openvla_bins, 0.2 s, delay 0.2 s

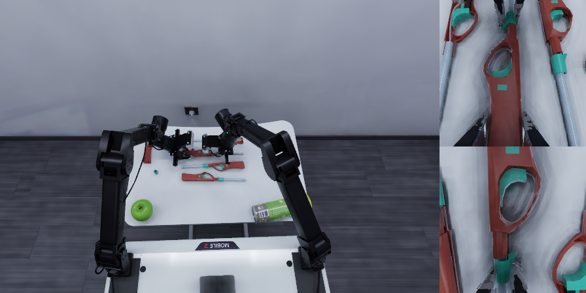R 7 30 1113, -26 49 84, -3 -87 50, 13. L -124 28 1116, 73 32 60, 2 87 -49, 30. Camera 996, -1 -50 -87

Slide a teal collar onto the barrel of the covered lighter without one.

128 128 128 128 128 128 94 128 128 128 127 123 130 144
